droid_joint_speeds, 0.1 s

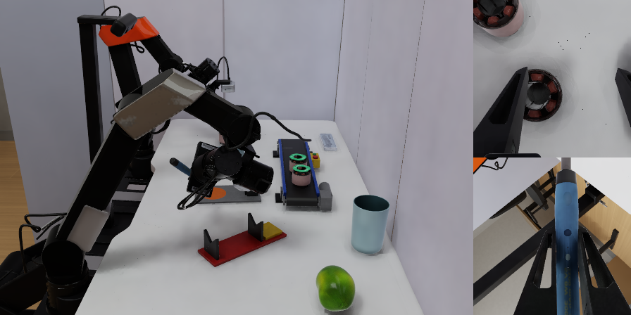R joints 11 117 -87 85 55 -5, 223 -145 120, -43 74 -51, -18 -62 -76, 15. L joints -5 75 -27 -5 3 -3, 279 323 66, 66 1 -76, 2 -100 0, 63. Camera 354 -1099 573, -3 92 -40, 100 4 0

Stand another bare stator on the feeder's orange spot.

[0.00, 0.00, 0.00, 0.00, 0.00, 0.00, 1.00, 0.18, -0.06, 0.08, 0.00, -0.05, 0.09, 0.33]
